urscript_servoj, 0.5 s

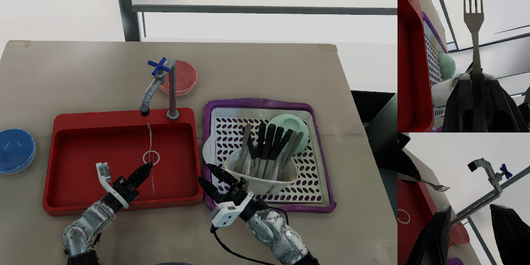R joints -24 -54 25 -15 1 -17 4, 327 -61 203, 65 75 13, 34 -44 83, 38. L joints -31 10 26 10 -86 62 2, 378 73 137, 75 -66 7, -18 -10 98, 10. Camera 12 2 885, 52 -6 -85, -3 -100 6
servoj([-0.4229, -0.9448, 0.4403, -0.2562, 0.0206, -0.2892, 0.0686]) # right
rq_move(138) # right
servoj([-0.5470, 0.1770, 0.4620, 0.1757, -1.5051, 1.0828, 0.0380]) # left
rq_move(225) # left

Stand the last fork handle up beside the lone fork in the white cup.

servoj([-0.5864, -0.7879, 0.5511, 0.1266, -0.5033, -0.6951, -0.1399]) # right
rq_move(137) # right
servoj([-0.5475, 0.1733, 0.4679, 0.1642, -1.5261, 1.0704, 0.0297]) # left
rq_move(255) # left
